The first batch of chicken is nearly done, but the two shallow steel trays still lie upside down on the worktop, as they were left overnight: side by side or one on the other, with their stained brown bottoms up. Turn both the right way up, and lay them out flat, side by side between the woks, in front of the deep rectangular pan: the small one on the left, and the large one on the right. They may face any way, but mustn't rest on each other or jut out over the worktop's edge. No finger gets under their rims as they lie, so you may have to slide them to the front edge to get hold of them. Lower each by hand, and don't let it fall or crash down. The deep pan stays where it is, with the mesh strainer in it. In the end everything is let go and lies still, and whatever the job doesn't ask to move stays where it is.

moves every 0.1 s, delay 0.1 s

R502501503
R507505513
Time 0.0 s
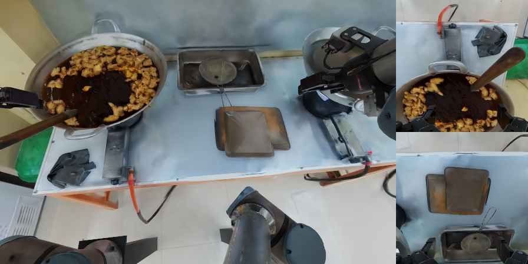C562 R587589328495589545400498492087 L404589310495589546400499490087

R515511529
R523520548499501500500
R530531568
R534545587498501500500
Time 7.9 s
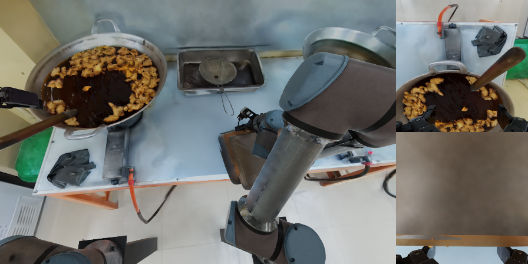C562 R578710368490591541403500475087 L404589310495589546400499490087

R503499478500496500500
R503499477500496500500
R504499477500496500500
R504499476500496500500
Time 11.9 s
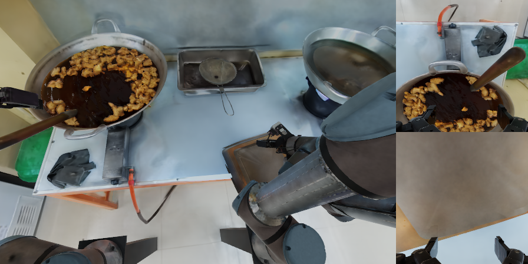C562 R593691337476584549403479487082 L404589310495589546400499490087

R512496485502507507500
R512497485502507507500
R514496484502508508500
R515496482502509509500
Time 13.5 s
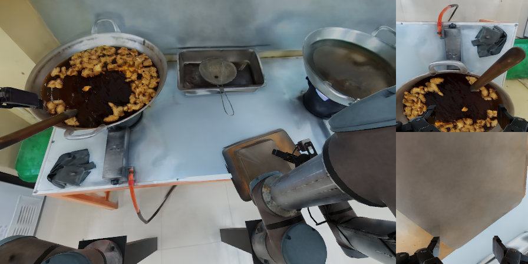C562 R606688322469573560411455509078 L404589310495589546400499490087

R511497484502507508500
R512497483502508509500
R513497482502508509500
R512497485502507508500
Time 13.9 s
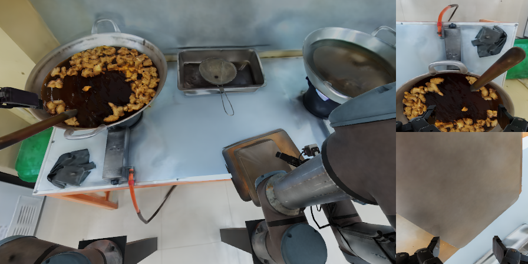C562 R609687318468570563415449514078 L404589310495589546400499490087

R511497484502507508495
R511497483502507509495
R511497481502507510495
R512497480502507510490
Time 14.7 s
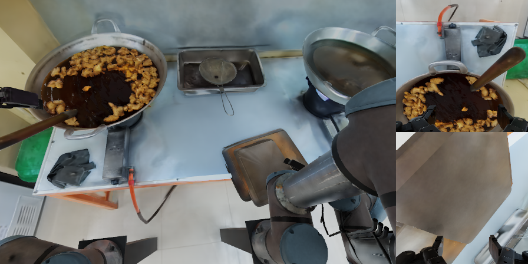C562 R614686310466564569426437522068 L404589310495589546400499490087

R509499479502506511500
R508499482502505510500
R507499482502505510500
R507499481502505510500
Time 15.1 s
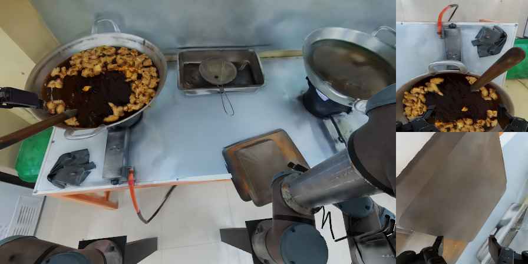C562 R616686305464560571433430524068 L404589310495589546400499490087

R508499480502506511500
R508499478502506512500
R507499482501505510500
R507499481501505510500
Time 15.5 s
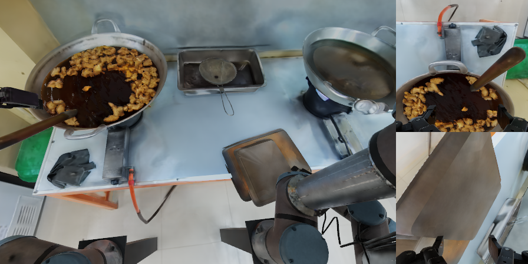C562 R618686300462555574440424526068 L404589310495589546400499490087

R507499481501505511500
R507499479502506511500
R508499478502506512500
R506499482502505510500
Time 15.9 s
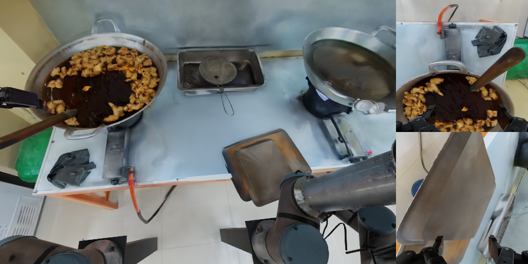C562 R620686296460551576448419528068 L404589310495589546400499490087

R507499481502505510500
R507499481502505510500
R507499480502506511500
R508499478502506512500
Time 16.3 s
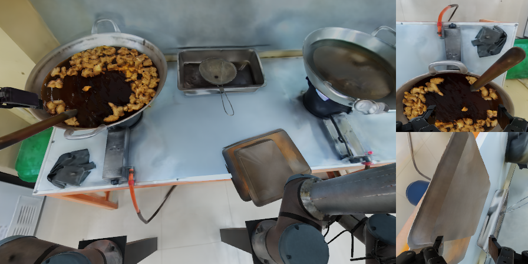C562 R622685291459546579457414528068 L404589310495589546400499490087

R506499482501505510500
R506500481501505511495
R506500481501505511495
R507500479502505512495
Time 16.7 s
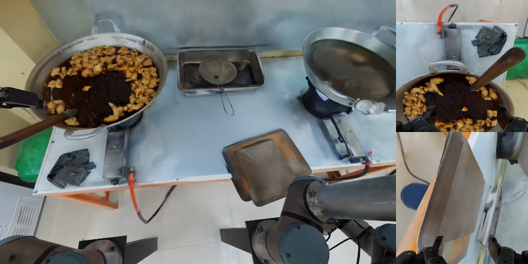C562 R623685286459542581466410529068 L404589310495589546400499490087

R508500478502506512490
R507500482502505510500
R505503482504505510500
R503506483506504511500
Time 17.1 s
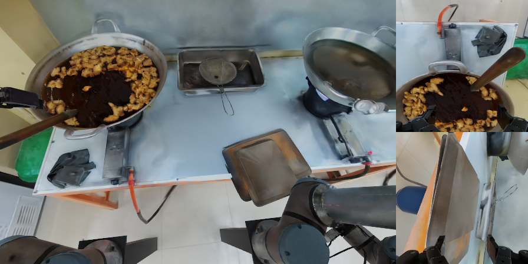C562 R625685281459537583476407529060 L404589310495589546400499490087

R502509482507504512500
R501511482508504512500
R499513485509503510500
R497515488509503508500
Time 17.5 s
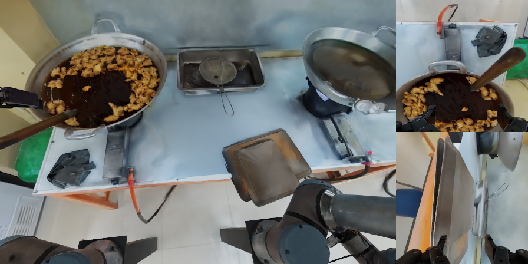C562 R626687277458528586486404525058 L404589310495589546400499490087

R495515492510502507500
R495515494509501505500
R495514496509501505500
R495513496508501504500
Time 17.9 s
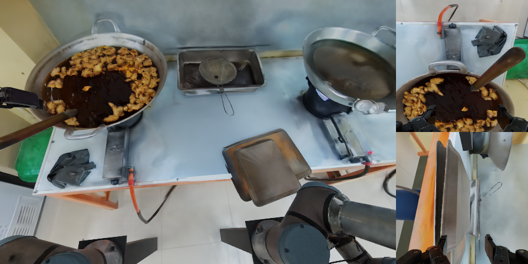C562 R625691275458519589493402518058 L404589310495589546400499490087

R496511497506500503500
R496510498506500502500
R496509498505500502500
R496508499505500502500
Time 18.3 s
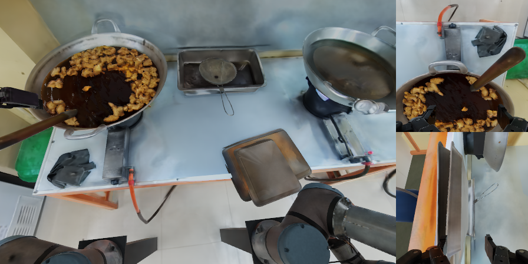C562 R624694274458513590496401512058 L404589310495589546400499490087

R497508499505500502500
R497507499504500502500
R497506499504500501500
R498506499504500501500
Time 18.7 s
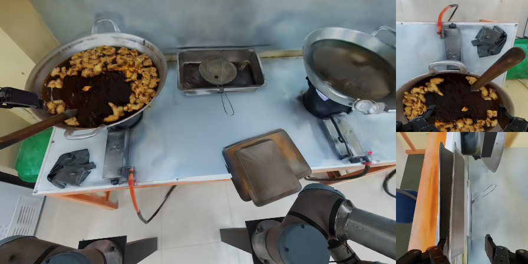C562 R623696274458508590497400508058 L404589310495589546400499490087

R498505499503500501500
R498504499503501501500
R498504499
R498504499503501501500
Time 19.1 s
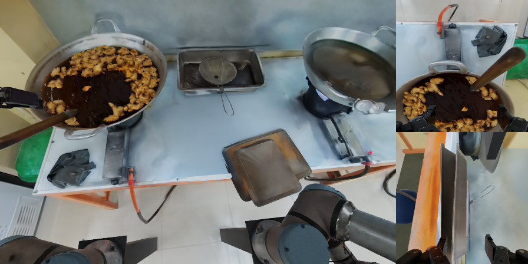C562 R622697273458506590498400505058 L404589310495589546400499490087

R498504500
R498503500
R499503500502500500500
R499503500
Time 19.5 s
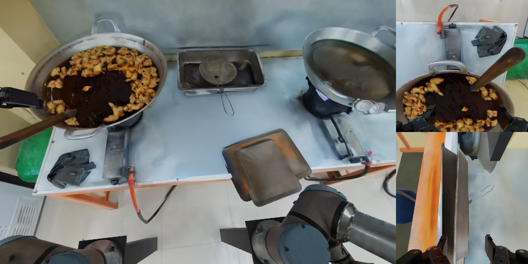C562 R622698273458503591499400503058 L404589310495589546400499490087

R499503499502500500500
R499503499502500501500
R498503499503500501500
R498503499
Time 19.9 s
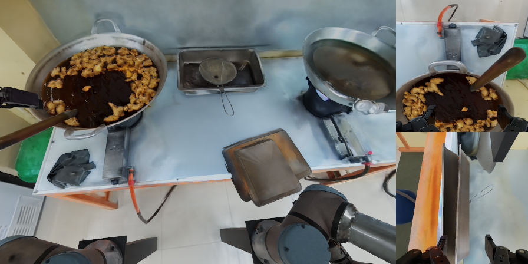C562 R622699273458502591499400502058 L404589310495589546400499490087

R499502500
hold
hold
hold
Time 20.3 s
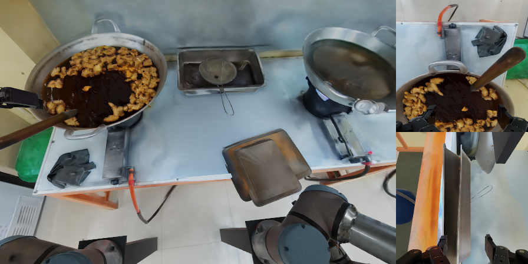C562 R621700273458500591500400500058 L404589310495589546400499490087

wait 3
R496500505
R492500509500498500500
R491500511
R488500514
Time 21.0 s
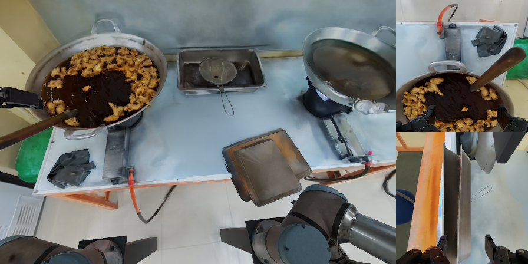C562 R621700274458500591500400500058 L404589310495589546400499490087

R487500516500497500500
R488500515
R488499516
R487499517500497500500
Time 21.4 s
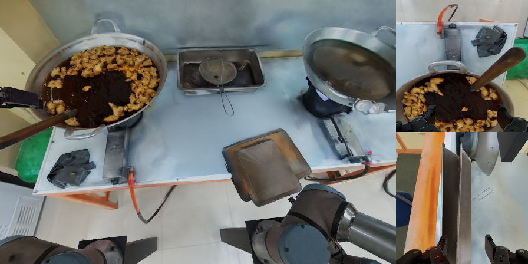C562 R618700277456500590500400500058 L404589310495589546400499490087

R489499515
R489496516
R489494517
R491493515
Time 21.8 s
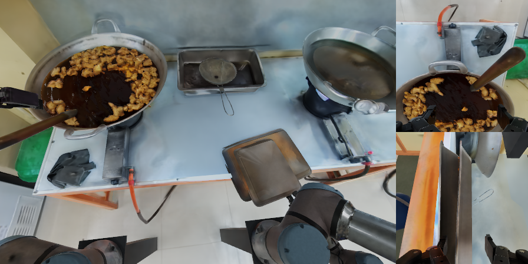C562 R615699281454500589500400500058 L404589310495589546400499490087

R493495511500500500460
R496496507500500500460
R498498504500500500460
R499499502
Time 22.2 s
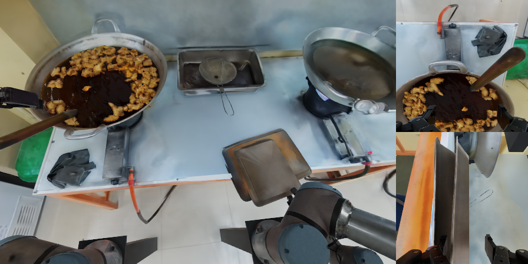C562 R614698284454499589500400499051 L404589310495589546400499490087

R499500501499500500460
R499500501499500500471
R500500500499500500479
R500500500500500500479
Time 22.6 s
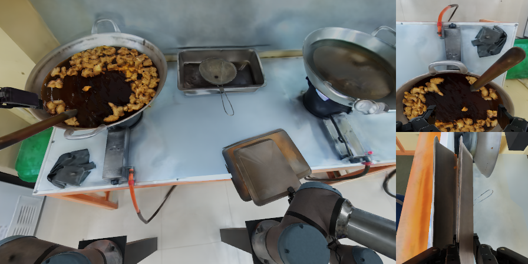C562 R613698285454500589500400500022 L404589310495589546400499490087

R500500500500500500479
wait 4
R500495501
R500489502
R500483503
R499481504500500500490
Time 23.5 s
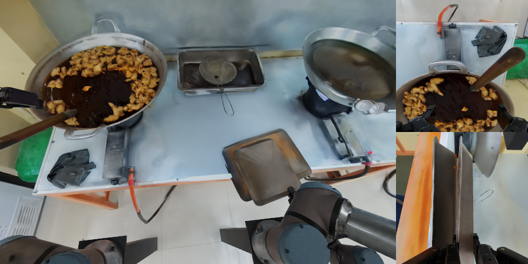C562 R613697285454500589500400500022 L404589310495589546400499490087

R499479505
R499478505499500499490
R499477505
R499479505
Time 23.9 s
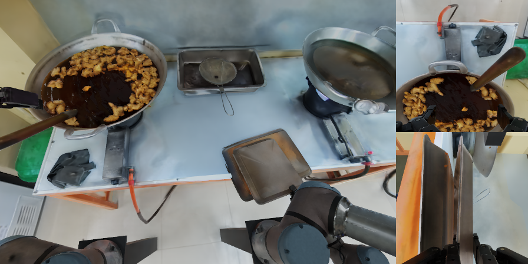C562 R613692286454500589500400500021 L404589310495589546400499490087

R499478505
R499478505
R499476506
R499479505
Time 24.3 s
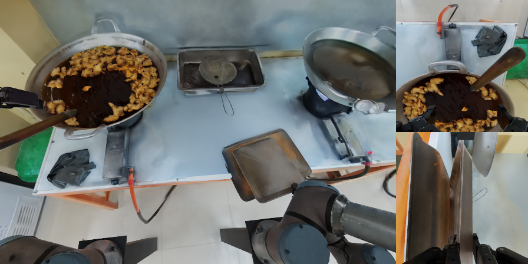C562 R613687287454501589499400501020 L404589310495589546400499490087

R499478506
R499478506499500500490
R499477507
R499479507
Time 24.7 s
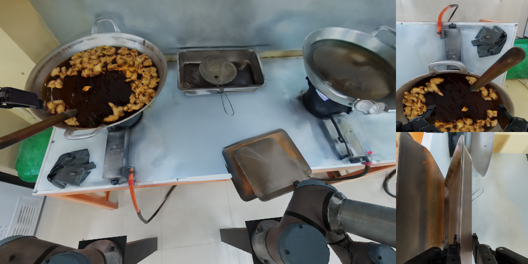C562 R613682288454501589499400501019 L404589310495589546400499490087

R498479507
R498479508
R498478509
R499480508
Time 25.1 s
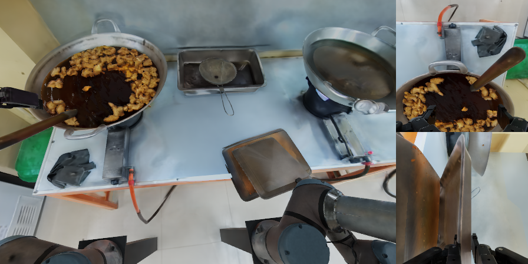C562 R613677290454502589499400502018 L404589310495589546400499490087

R499480509
R499480510499500500490
R498479510
R498481510
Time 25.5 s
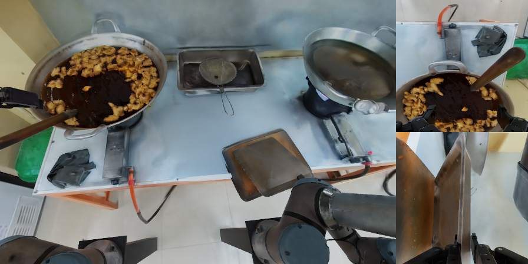C562 R613672292454502589499400502017 L404589310495589546400499490087

R498481510
R498480511
R498480512
R498482511
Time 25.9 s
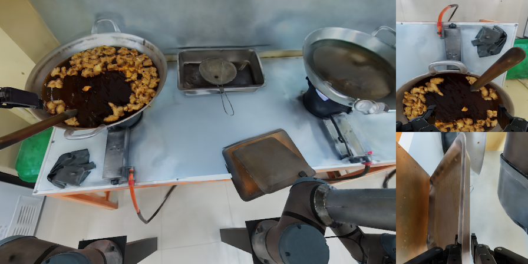C562 R612668294454503589499400503016 L404589310495589546400499490087

R498481512499500500490
R499481512
R499480513
R499482512
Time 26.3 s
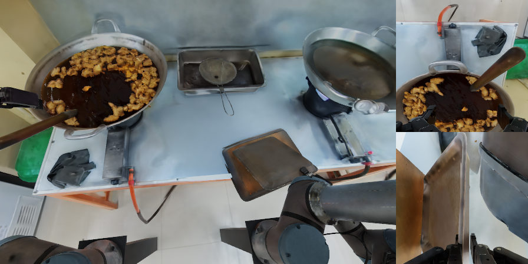C562 R612663297454503589499400503014 L404589310495589546400499490087

R499482512
R499482512
R499481512499500500490
R499483511
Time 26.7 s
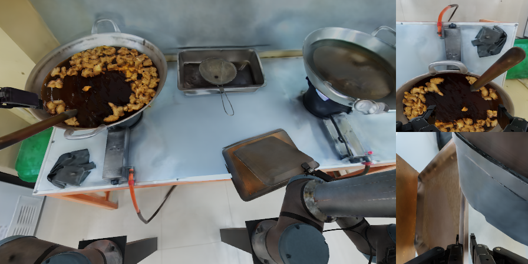C562 R612659300454504589499400504013 L404589310495589546400499490087

R499482511498500499490
R499481512497500499490
R498480512496500499490
R498482511496500499490
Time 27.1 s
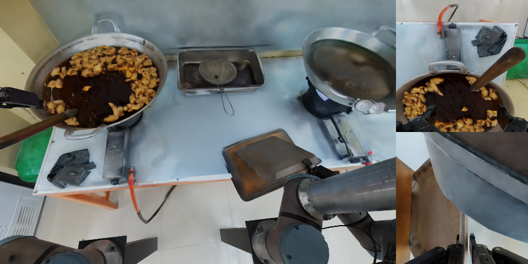C562 R612654303454506589498400505012 L404589310495589546400499490087

R498482511495500498490
R498481511493500498490
R499480512492500497490
R499482511492500498490
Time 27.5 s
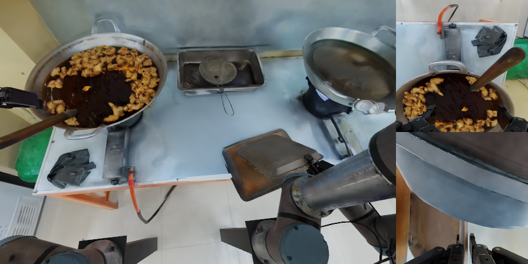C562 R611650305454510588496401509012 L404589310495589546400499490087

R499481511491500497490
R499481510490500497490
R498480510489500496490
R499482509490500497490
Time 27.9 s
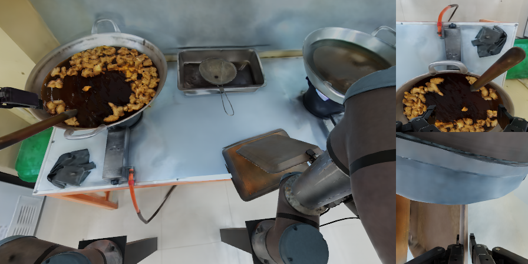C562 R611646308454518587494402517012 L404589310495589546400499490087

R498481510489500496490
R499481510488500496490
R499480511487500496490
R499482510488500496490
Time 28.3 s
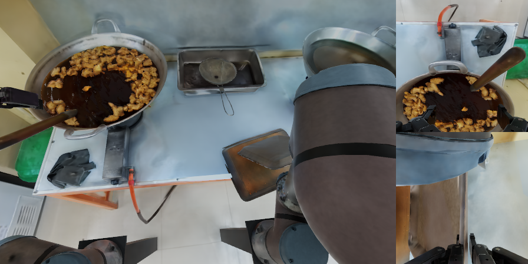C562 R611641310455527585491404526012 L404589310495589546400499490087

R499481510488500496490
R499481510488500496490
R499480510488500496490
R499482509489500496490
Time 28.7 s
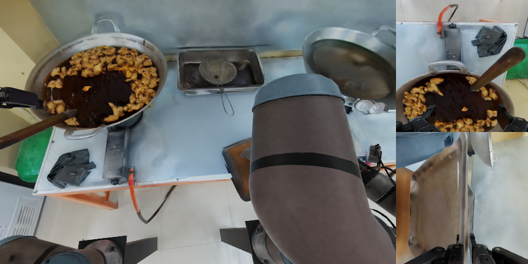C562 R611637312456538581488408536012 L404589310495589546400499490087

R499481509488500496490
R499480510488501496490
R499479510487501495490
R499481509489501496490
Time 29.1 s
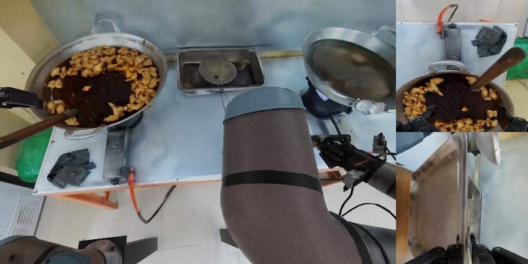C562 R610633315457547577485412545012 L404589310495589546400499490087

R499481510488500496490
R499481510488500496490
R499480510487500496490
R499482509489500496490
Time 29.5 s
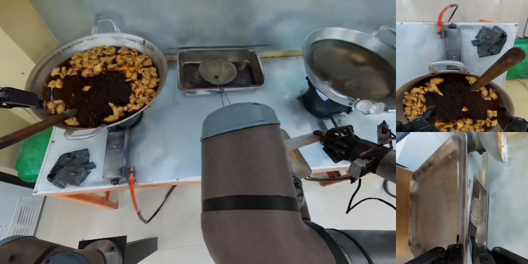C562 R610628317459556572482418554012 L404589310495589546400499490087

R499481509488500496490
R499481509488500495490
R499480510487500495490
R499482509489500495490
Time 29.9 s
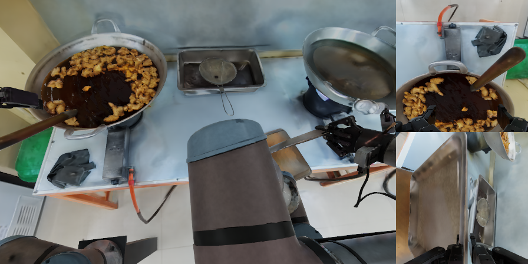C562 R610624319461564566479424562012 L404589310495589546400499490087

R500486507492500497490
R500491504495500498490
R500495502497500499490
R500497501
